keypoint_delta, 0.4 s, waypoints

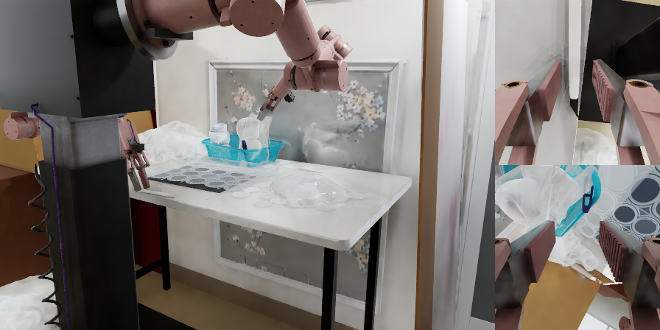R 49 150 1344, -47 71 52, -24 47 -85, 39. L -313 338 1147, 33 92 -22, -46 -5 -89, 28. Camera 358, 0 24 97, 100 1 0

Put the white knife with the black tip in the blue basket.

R499500500503498504500502497 L504502500502500504498500496
